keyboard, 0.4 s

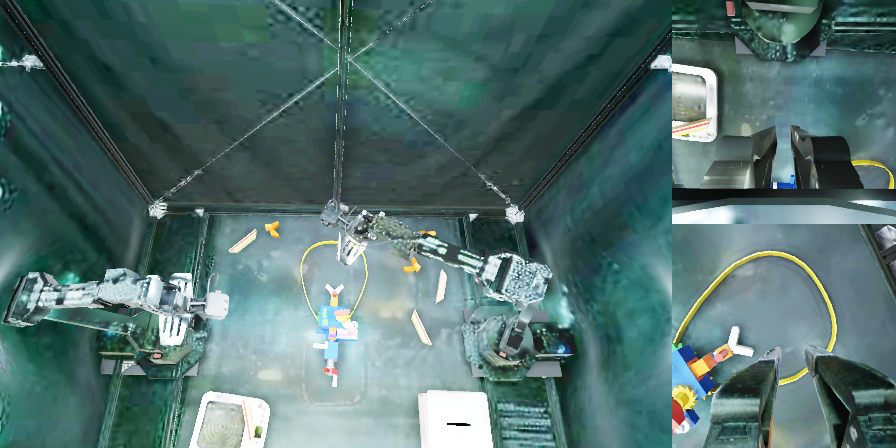R 46 1053 456, -33 92 19, 49 -1 87, 14. L -315 955 230, 8 100 1, -1 -1 100, 10. Camera 1231, 2 90 44, 100 -2 0

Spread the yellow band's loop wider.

R> a11 f49 w24 i1 e8 j1 x4 L> x1
